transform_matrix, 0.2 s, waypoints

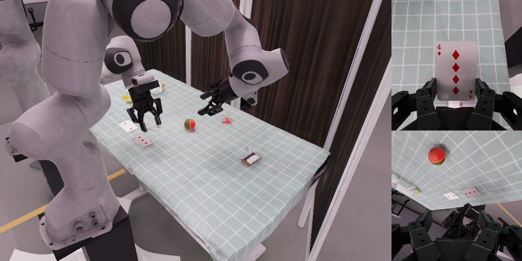R 460 -202 192, -35 70 -62, -69 -64 -33, 68. L 308 -80 102, 1 -44 -90, -100 -4 0, 52. Camera -114 -869 679, 52 64 -56, 78 -63 0
right matrix: 0.635 -0.689 -0.349 0.460 -0.314 -0.643 0.698 -0.202 -0.706 -0.333 -0.625 0.192; gripper: 0.068
left matrix: 0.033 -0.999 0.012 0.308 -0.896 -0.035 -0.443 -0.080 0.443 0.004 -0.896 0.102; gripper: 0.052

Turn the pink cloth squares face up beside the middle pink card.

right matrix: 0.691 -0.633 -0.349 0.468 -0.312 -0.697 0.645 -0.220 -0.652 -0.337 -0.679 0.182
left matrix: 0.032 -0.999 0.013 0.307 -0.939 -0.035 -0.342 -0.096 0.342 -0.001 -0.940 0.093; gripper: 0.042
